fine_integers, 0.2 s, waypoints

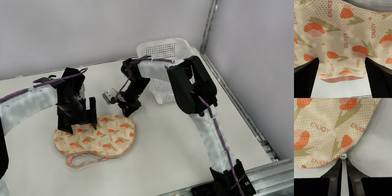R 377 -50 23, -23 61 -76, 94 35 0, 11. L 332 118 63, 23 -7 -97, -8 -100 6, 84. Camera -122 -15 724, 62 -16 -77, -26 -97 0
37666,-4975,2323,-14268,-20601,-5346,1074,33168,11792,6277,30520,-1084,3589,8443

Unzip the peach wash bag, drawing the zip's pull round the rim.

37754,-3178,2388,-12800,-20813,-4930,0,32858,12533,3370,31045,-1195,3166,8460
